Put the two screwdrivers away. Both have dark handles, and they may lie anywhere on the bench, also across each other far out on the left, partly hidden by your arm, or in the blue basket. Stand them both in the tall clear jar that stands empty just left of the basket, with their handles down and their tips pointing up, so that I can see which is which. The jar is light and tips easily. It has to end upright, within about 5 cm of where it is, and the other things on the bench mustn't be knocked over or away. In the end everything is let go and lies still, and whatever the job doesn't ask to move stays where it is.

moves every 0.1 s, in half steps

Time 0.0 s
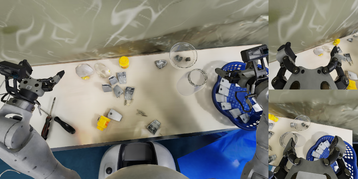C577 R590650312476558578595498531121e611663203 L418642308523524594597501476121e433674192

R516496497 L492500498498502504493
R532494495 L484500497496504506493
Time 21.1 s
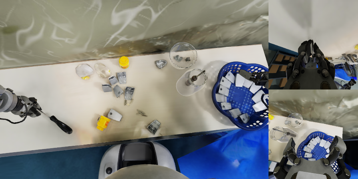C577 R610646309476558578595498531121e627647191 L387692270516598492553498585005e378587208

L521468525504510498496
L544438544512518499496
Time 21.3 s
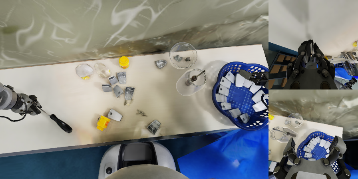C577 R610646309476558578595498531121e627647191 L389688273516598494557496582005e379585209

L562420555516522499496
L581410562520530497496e520450509
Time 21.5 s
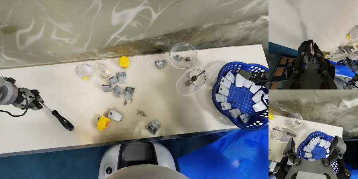C577 R610646309476558578595498531121e627647191 L396680279517599498564490577005e380581209

L591408560524536497496e524446511
L600412552526538499496
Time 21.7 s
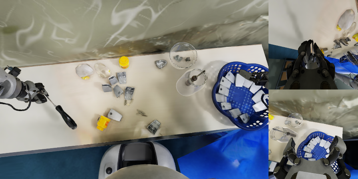C577 R610646309476558578595498531121e627647191 L406671285518598505573484567005e382576210

L606416549528540497496
L616424543530546497496
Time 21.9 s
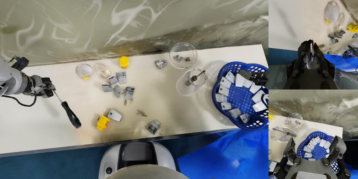C577 R610646309476558578595498531121e627647191 L417663290520597512582476553005e384573211

L620432539532546497496
L627440532534546496496
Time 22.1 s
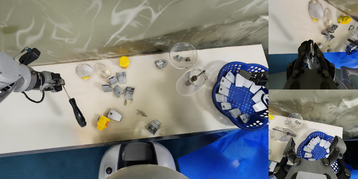C577 R610646309476558578595498531121e627647191 L430656294524595521589470535005e385571212

L627444530534546496496
L627448522532546493496
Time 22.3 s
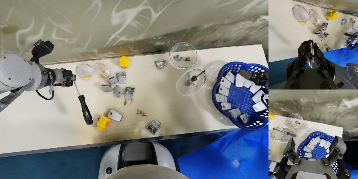C577 R610646309476558578595498531121e627647191 L443650298530591528592464516005e387569213

L629450520534546492496
L631452516534544490496e511500527
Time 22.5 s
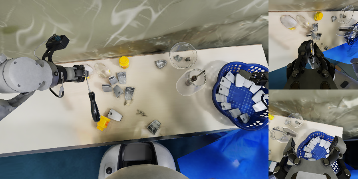C577 R610646309476558578595498531121e627647191 L456644300539586534592460495005e388568216

L632454510534542490496e515500533
L634452506535540488496
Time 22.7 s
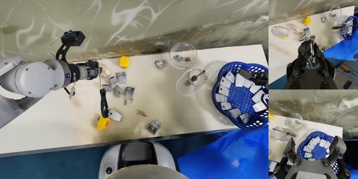C577 R610646309476558578595498531121e627647191 L470639302548579539588458477005e390568219

L632450504535538486496
L630446500533538483496
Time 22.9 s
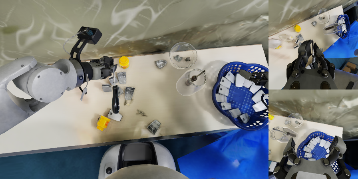C577 R610646309476558578595498531121e627647191 L484633302558570541581457459005e393567223

L630446498533536483496
L628444498533534483496
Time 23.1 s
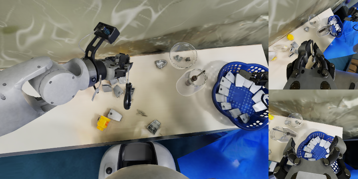C577 R610646309476558578595498531121e627647191 L494629302565563541574458448005e395566226

L626442496533534481496
L626440496535532480496
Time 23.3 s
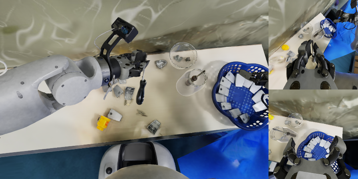C577 R610646309476558578595498531121e627647191 L511620302577551540561462431005e401565232

L626440496535532480496
L626440494535532482496
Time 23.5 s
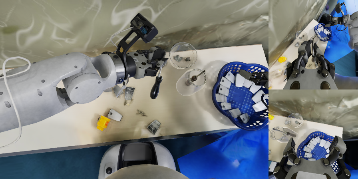C577 R610646309476558578595498531121e627647191 L524614302585539536549468419005e407564237

L626440496535530482496
L628444494537528484496e574516557
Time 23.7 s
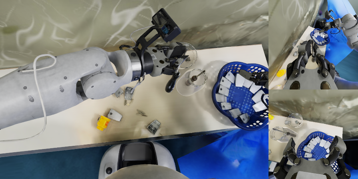C577 R610646309476558578595498531121e627647191 L534609301589531532541474413005e412564242

L630448494539528486496e582518556
L615458491535524488496
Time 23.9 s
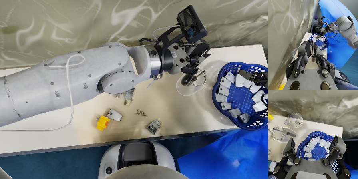C577 R610646309476558578595498531121e627647191 L550602300594521526528488405005e423567248

L596468494530518491496
L566482497522512495496
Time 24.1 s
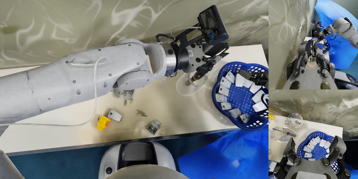C577 R610646309476558578595498531121e627647191 L559600300596516522522497403005e429567251

L544488498514506497496
L520494499506502498496
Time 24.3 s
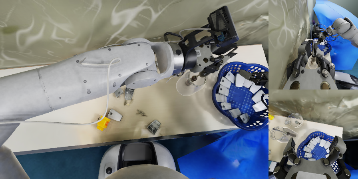C577 R610646309476558578595498531121e627647191 L562599300597515521521500402005e432568252

L506496498
hold
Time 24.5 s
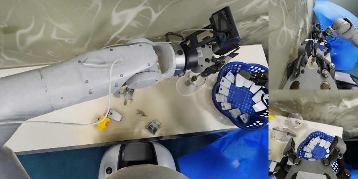C577 R610646309476558578595498531121e627647191 L563599299597514521521501402005e433568252

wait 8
L500528500
L500556500
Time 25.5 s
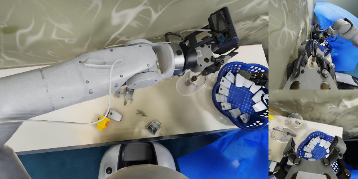C577 R610646309476558578595498531121e627647191 L563601300597513521521502402005e433569253

L500580496
L500582492
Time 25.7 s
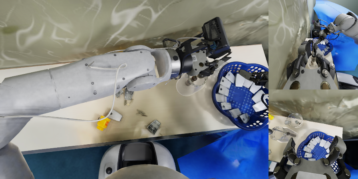C577 R610646309476558578595498531121e627647191 L563606300597513521521502402005e434571254

L500558494
L500560494
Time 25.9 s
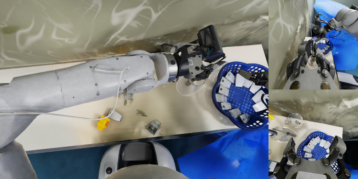C577 R610646309476558578595498531121e627647191 L562614300597513521521502402005e435574256

L502568494
L500568494
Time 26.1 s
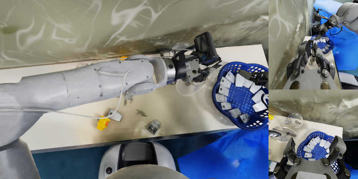C577 R610646309476558578595498531121e627647191 L563620299597513521521502402005e436577257

L500566496
L498568498
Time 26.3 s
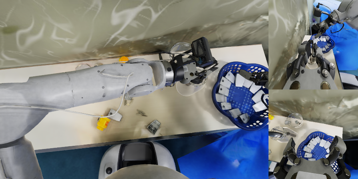C577 R610646309476558578595498531121e627647191 L562626299597513521521502402005e436580258

L498566496
L500564494e507538512
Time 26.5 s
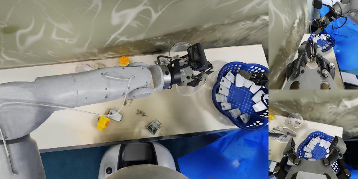C577 R610646309476558578595498531121e627647191 L562632299597513521521502402005e437584260

L500562496
L498562494
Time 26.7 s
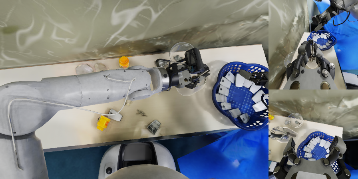C577 R610646309476558578595498531121e627647191 L562638298597513521521502402005e438587261

L500536496
L500530496
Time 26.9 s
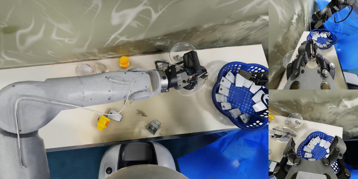C577 R610646309476558578595498531121e627647191 L562641298597513521521501402005e439589261

L500530498
L500534498e520504503
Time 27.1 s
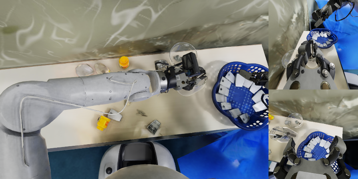C577 R610646309476558578595498531121e627647191 L562644298597513521521501402005e439591261

L500526496e522498501
L500522496
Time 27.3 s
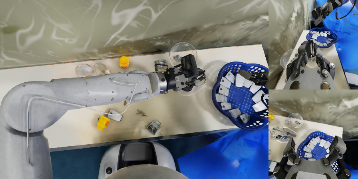C577 R610646309476558578595498531121e627647191 L562646298597513521521501402005e441591262

L500518500
L500518498
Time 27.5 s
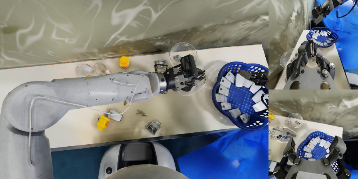C577 R610646309476558578595498531121e627647191 L562647298597513521521501402005e442591262

L500518496
L500518496e520496501
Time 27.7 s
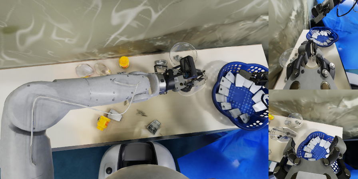C577 R610646309476558578595498531121e627647191 L562649298597513521521501402005e442592262

L500512498e522488499
L502508498
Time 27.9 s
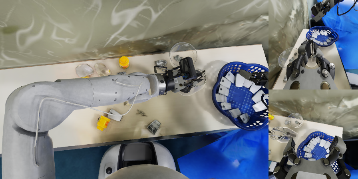C577 R610646309476558578595498531121e627647191 L562650298597513521521501402005e444591262

hold
hold
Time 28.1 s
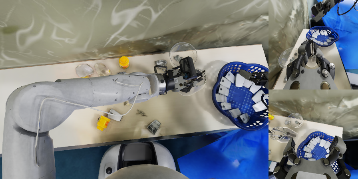C577 R610646309476558578595498531121e627647191 L562650298597514521521501402005e445591262

hold
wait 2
L500500500500500500516
